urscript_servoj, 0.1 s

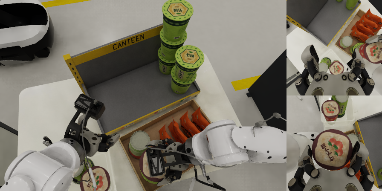R joints -40 -41 30 -133 -20 -9 60, 281 3 233, 8 71 -70, 99 -11 0, 114. L joints 42 -33 -53 -130 16 16 -73, 412 125 314, 52 -48 -71, -67 -74 0, 103. Camera 196 63 897, 44 -13 -89, -28 -96 0
servoj([-0.6904, -0.7082, 0.5206, -2.3205, -0.3433, -0.1560, 1.0427]) # right
rq_move(24) # right
servoj([0.7322, -0.5702, -0.9327, -2.2674, 0.2830, 0.2845, -1.2670]) # left
rq_move(46) # left

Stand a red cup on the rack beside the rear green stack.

servoj([-0.6549, -0.7159, 0.5453, -2.3292, -0.2932, -0.1349, 1.0780]) # right
rq_move(106) # right
rq_move(45) # left
